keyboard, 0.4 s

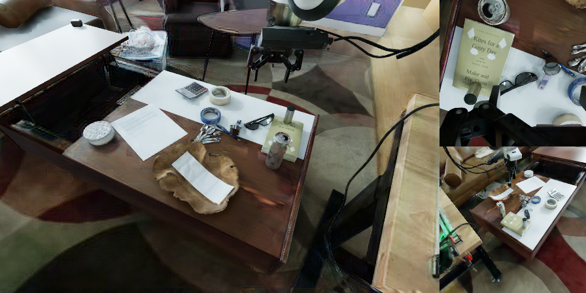R 170 366 577, 3 100 -1, -100 3 8, 88. Camera 673, 3 76 64, 100 -4 0

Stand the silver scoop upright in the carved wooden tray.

> a19 f39 w16 e5 j1
